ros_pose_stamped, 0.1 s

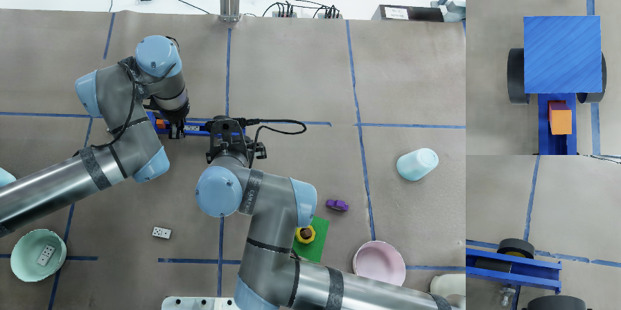R 486 -44 89, 59 -14 -79, 5 -98 21, 56. L 550 118 48, 0 0 -100, 100 -2 0, 33. Camera 195 -22 807, 35 0 -94, 2 -100 1
right_pose: {position: {x: 0.4864, y: -0.0437, z: 0.0889}, orientation: {x: 0.945, y: 0.057, z: 0.309, w: 0.091}}
right_gripper: {position: 0.0561}
left_pose: {position: {x: 0.5499, y: 0.1182, z: 0.0476}, orientation: {x: -0.714, y: -0.700, z: 0.001, w: 0.002}}
left_gripper: {position: 0.0333}

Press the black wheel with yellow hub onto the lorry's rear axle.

right_pose: {position: {x: 0.4766, y: 0.0106, z: 0.0940}, orientation: {x: 0.924, y: -0.008, z: 0.381, w: 0.004}}
right_gripper: {position: 0.0152}
left_pose: {position: {x: 0.5499, y: 0.1181, z: 0.0477}, orientation: {x: -0.714, y: -0.700, z: 0.001, w: 0.002}}
left_gripper: {position: 0.0001}
